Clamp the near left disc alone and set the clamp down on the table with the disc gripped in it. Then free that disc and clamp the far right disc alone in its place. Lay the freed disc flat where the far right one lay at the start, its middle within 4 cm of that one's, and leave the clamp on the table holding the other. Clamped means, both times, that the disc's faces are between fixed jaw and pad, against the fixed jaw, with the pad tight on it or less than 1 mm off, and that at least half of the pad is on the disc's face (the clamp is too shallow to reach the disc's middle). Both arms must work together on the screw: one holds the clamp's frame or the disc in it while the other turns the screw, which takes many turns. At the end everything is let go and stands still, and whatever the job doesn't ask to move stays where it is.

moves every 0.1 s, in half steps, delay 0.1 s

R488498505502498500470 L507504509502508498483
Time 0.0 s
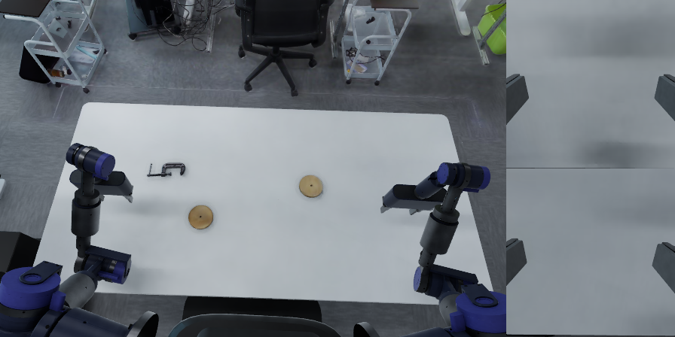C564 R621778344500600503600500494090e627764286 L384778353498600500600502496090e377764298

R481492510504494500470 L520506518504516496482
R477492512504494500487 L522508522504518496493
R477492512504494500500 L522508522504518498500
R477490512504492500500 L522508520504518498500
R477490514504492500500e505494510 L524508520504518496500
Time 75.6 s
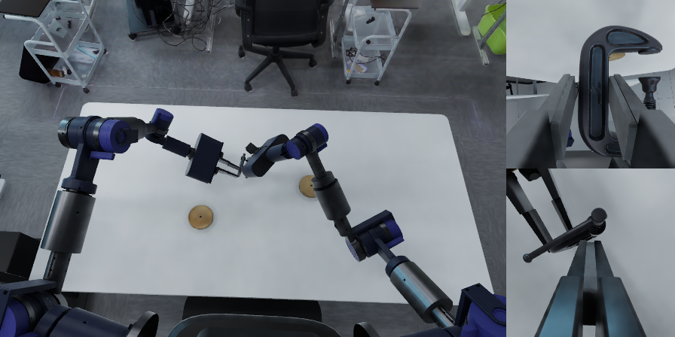C564 R495767385461586533563499577000e576747307 L487783382586548483525489596023e399672354

R486498495
R476498496
R482498498
R483496508e495486514
R479496514e494480519
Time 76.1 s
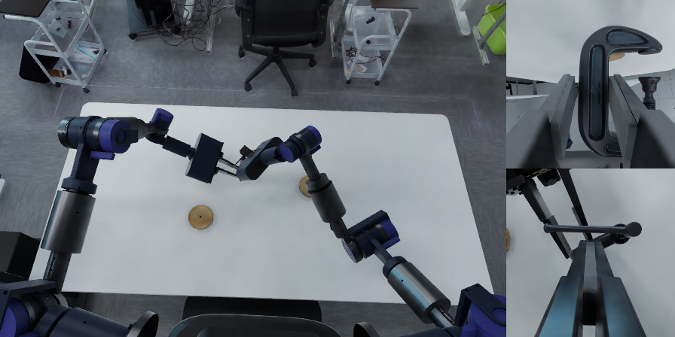C564 R490767383461586533563499578000e573746307 L487783382586548483525489596023e399672354

R477492518
R477492518
R477494518
R477494518
R477494518
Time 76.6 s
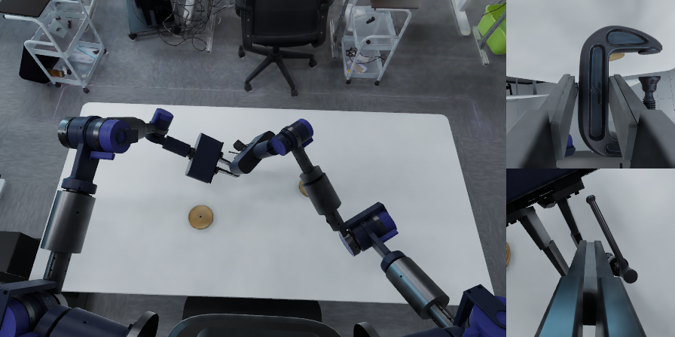C564 R485766388461586533563499577000e570741311 L487783382586548483525489596023e399672354

R481494512
R489494517
R496496524
R498496518
R507498515
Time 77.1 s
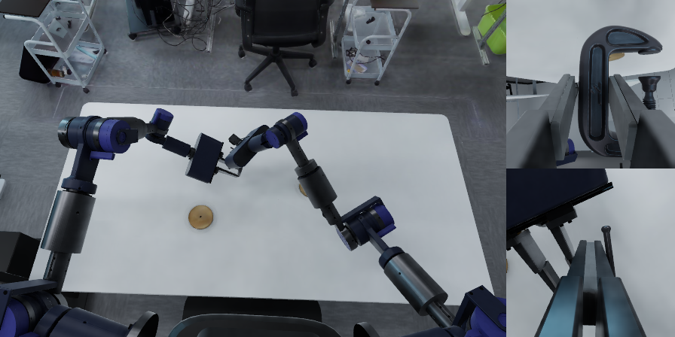C564 R482765393461586533563499577000e568737313 L487783382586548483525489596023e399672354

R516500519
R516500523
R518500523
R518500523
R523502514
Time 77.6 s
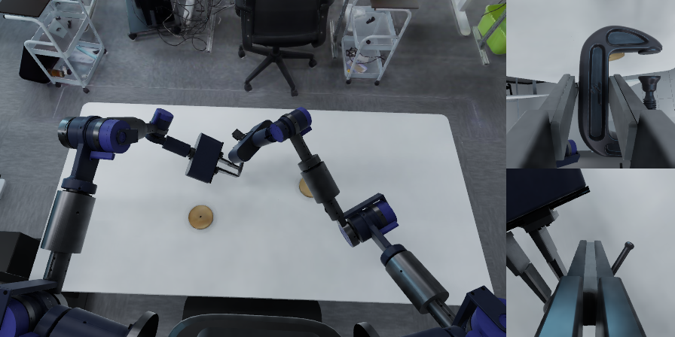C564 R484764397460586532563500578000e569736315 L487783382586548483525489596023e399672354

R527502508
R518502502
R515504493
R519504484
R523506482
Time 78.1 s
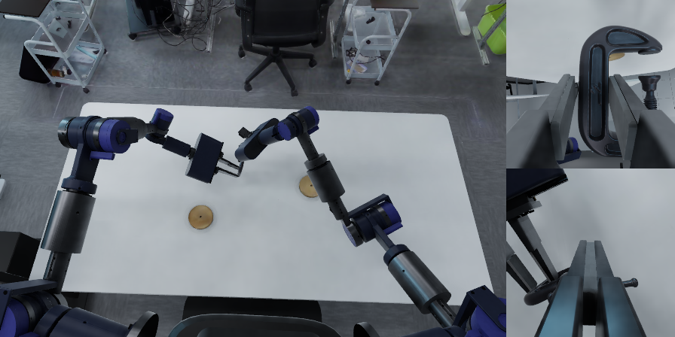C564 R490764398460586533563499578000e573738315 L487783382586548483525489596023e399672354

R523508482
R523508482
R523508482
R523508482e507520483
R519506486e503516486
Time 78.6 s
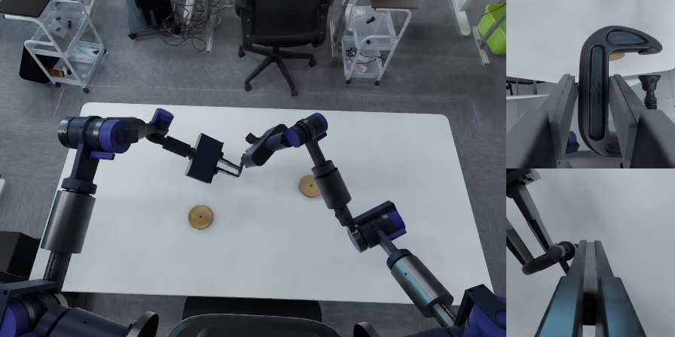C564 R496766394460586533563499578000e576742313 L487783382586548483525489596023e399672354

R508504481
R504504476
R502504482
R495504484
R489502485
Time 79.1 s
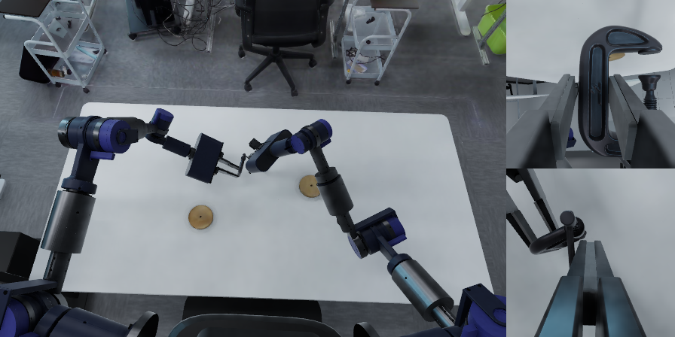C564 R498767390460586533563499578000e577746309 L487783382586548483525489596023e399672354

R489502485
R489500487
R489500487
R491500489
R491500489
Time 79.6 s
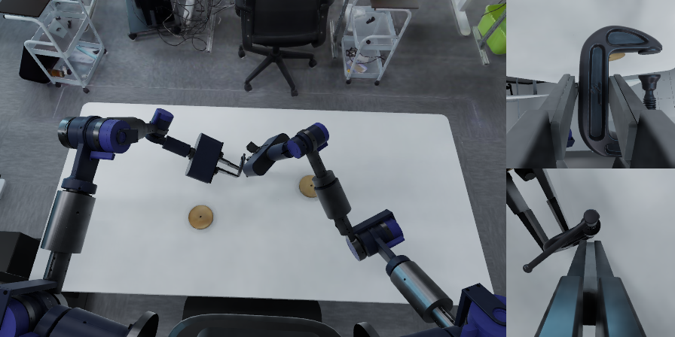C564 R495767387461586533563499577000e576747308 L487783382586548483525489596023e399672354

R493500491
R493500491
R493500493
R495500494
R496500496
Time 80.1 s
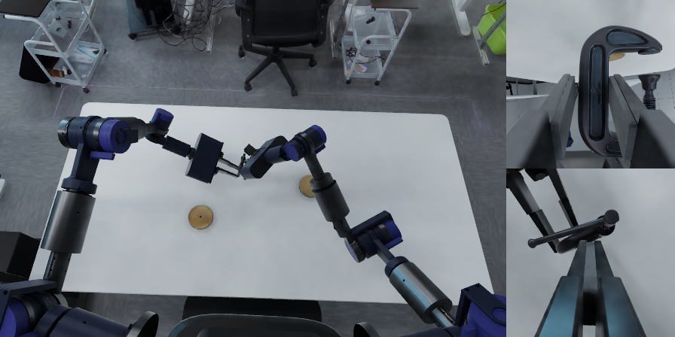C564 R494767384461586533563499577000e575747307 L487783382586548483525489596023e399672354

R494500499e503494510
R492500501e503492512
R494498503
R496498500
R496500500
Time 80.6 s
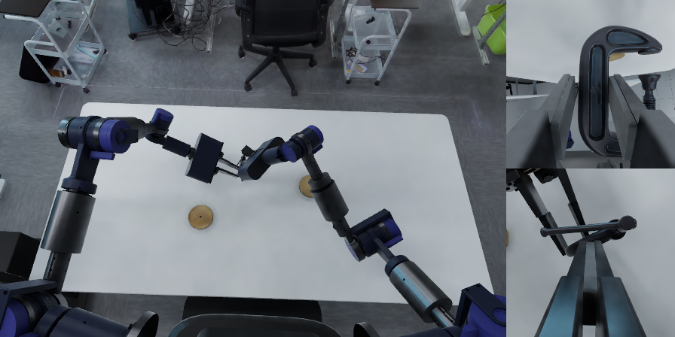C564 R492767383461586533563499578000e575747308 L487783382586548483525489596023e399672354

R494500501
R494500499
R496498500
R494498501
R494498501
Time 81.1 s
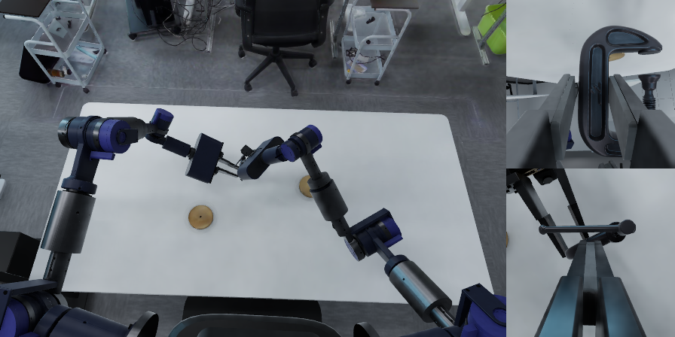C564 R491767384461586533563499578000e575746308 L487783382586548483525489596023e399672354

R494500501
R496500500
R496500500
R496500500
hold
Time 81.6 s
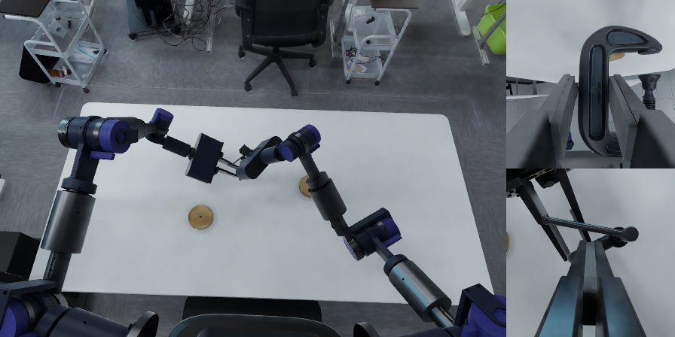C564 R490767384461586533563499578000e574746308 L487783382586548483525489596023e399672354

hold
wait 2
R504488496
R507478493
R508472495
R508476495
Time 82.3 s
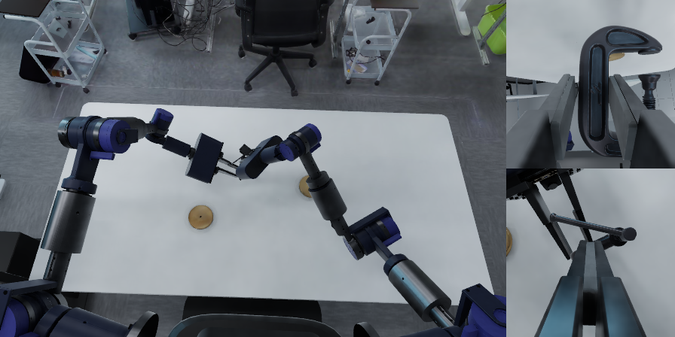C564 R490764383461586533563499578000e574745308 L487783382586548483525489596023e399672354

R506480495
R504482498
R499486494500502498500
R497488488
R494494482498504498500
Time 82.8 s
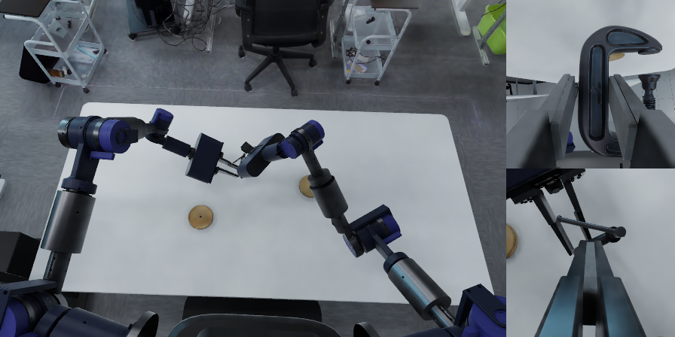C564 R491759382462586533564499577000e573744309 L487783382586548483525489596023e399672354

R490500477496506498500
R490502473496506496500
R490502473496506496500
R488502473496504496500
R490502477498504498500e496498500
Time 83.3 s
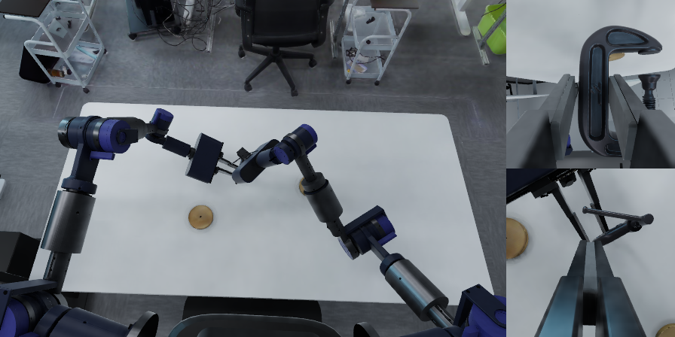C564 R489759376465588532568500574000e570743308 L487783382586548483525489596023e399672354

R490504477498504498540e498498500
R488506477498504496540
R488506475498506496540
R488506475498504498540
R486512479498504498540
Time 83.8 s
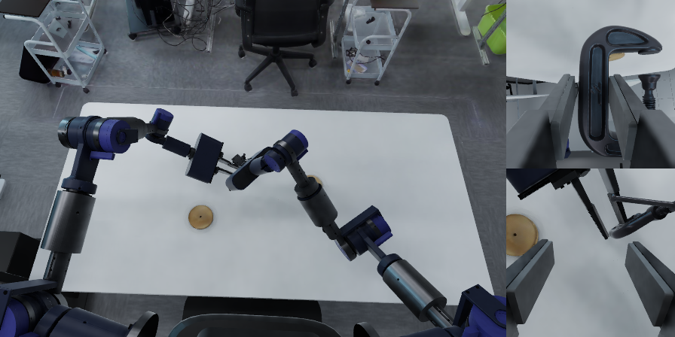C564 R486760369469590531571500570070e567743307 L487783382586548483525489596023e399672354

R486516481498504498520
R486516481e502500500
R486518481498502498500e504500504
R485518483
R487520487
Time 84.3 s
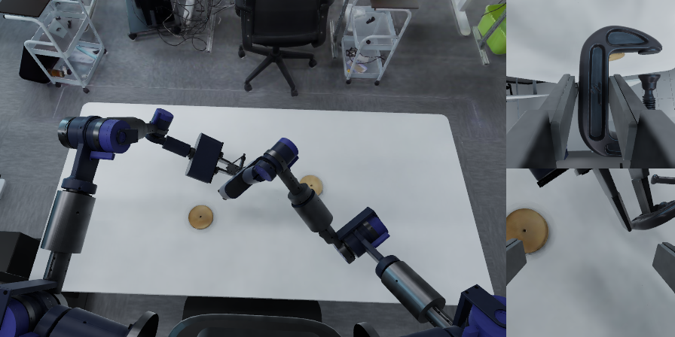C564 R483764364471591531573500569090e566744305 L487783382586548483525489596023e399672354

R487522487498502498500
R487522487
R485520485
R487522485500502500500e506502501
R487520487e506500505
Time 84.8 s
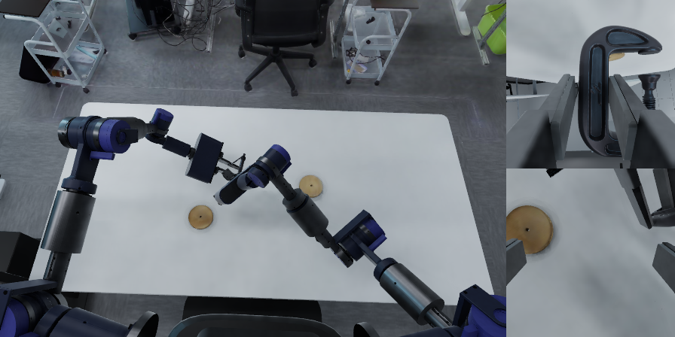C564 R478770360472591530574500567090e564745303 L487783382586548483525489596023e399672354

R487520489498502498500
R487520487
R487520485
R487522485
R487522487500502498500e502500502
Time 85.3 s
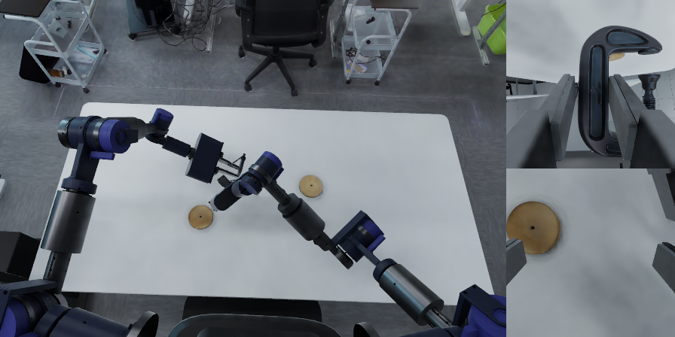C564 R476775358473592530575500566090e564746302 L487783382586548483525489596023e399672354

R485522487e503496506
R487518489500502500500
R489520487
R487520485498502498500
R487522485
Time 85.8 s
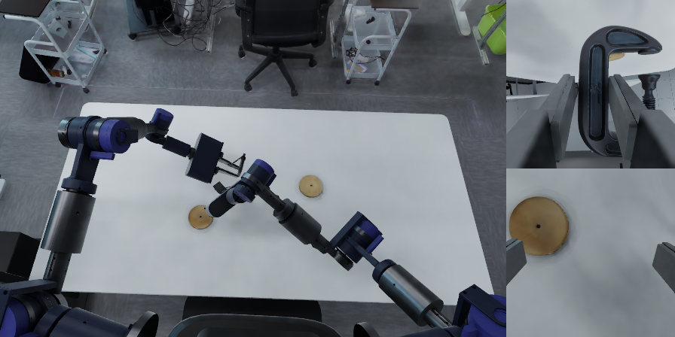C564 R472780354475592530576500565090e564747301 L487783382586548483525489596023e399672354

R485520487e498498504
R487522485498502500500e501496506
R487520487
R487520489
R487520487500502498500
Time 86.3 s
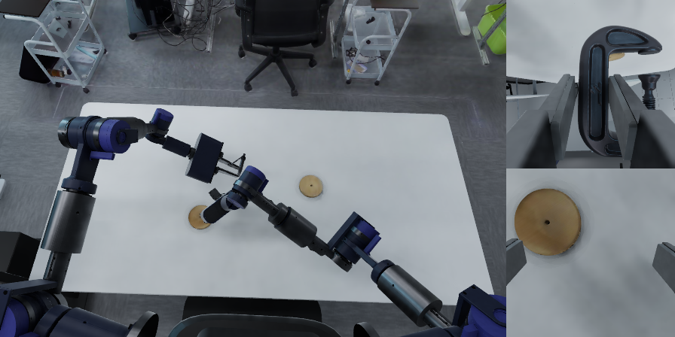C564 R468786351475592529577501564090e563747300 L487783382586548483525489596023e399672354

R487520485
R485520485e494496503
R485522485498502498500e496494504
R487520487
R487518487
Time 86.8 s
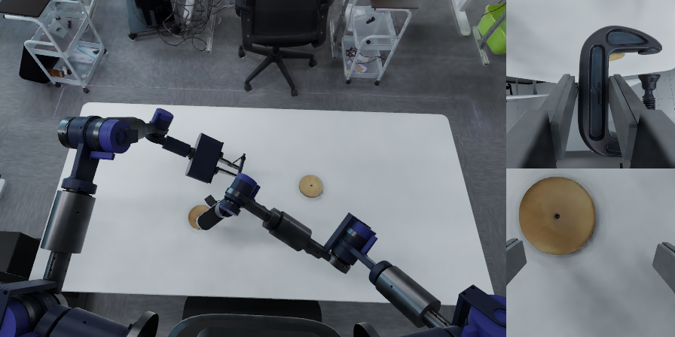C564 R465792347477593528578500563090e561746299 L487783382586548483525489596023e399672354

R489518489
R493512493
R493510493498502500500
R491512491e497492508
R491514491e499492510
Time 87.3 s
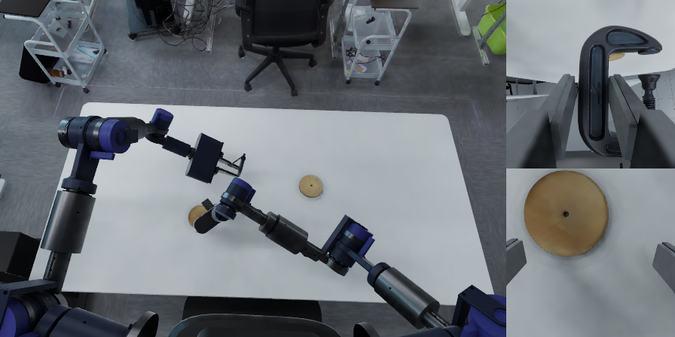C564 R462795345477593528578500562090e559747297 L487783382586548483525489596023e399672354

R494512495
R494510495500502498500
R494508495
R494508495
R495508494
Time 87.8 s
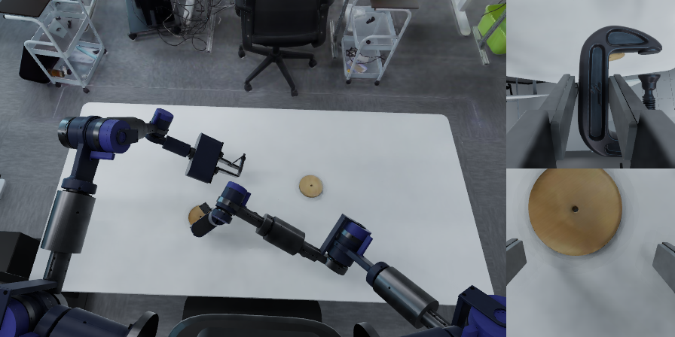C564 R461798343478594528579500561090e558746298 L487783382586548483525489596023e399672354

R495506494
R496506496e501494508
R496506496e501494510
R498504498
R498504496
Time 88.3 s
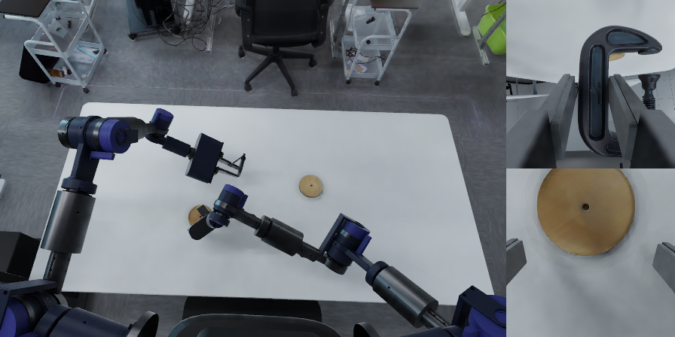C564 R459799341478594528579500561090e558745298 L487783382586548483525489596023e399672354

R498504498
R498504498
R498504496498502500500
R498504496
R498504498
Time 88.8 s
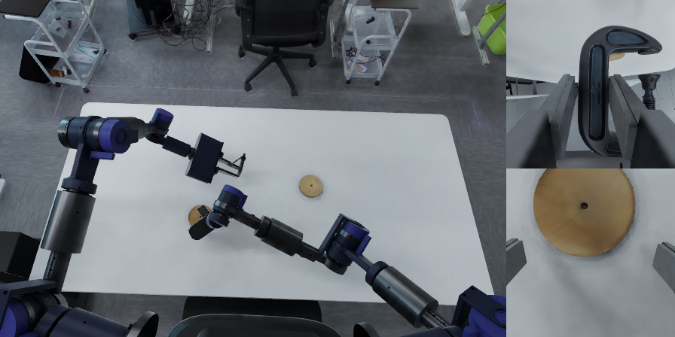C564 R459800341479594528579500561090e558745298 L487783382586548483525489596023e399672354

R498504498
R498504496e499494508
R498504496e501494508
R498504500
R498504500
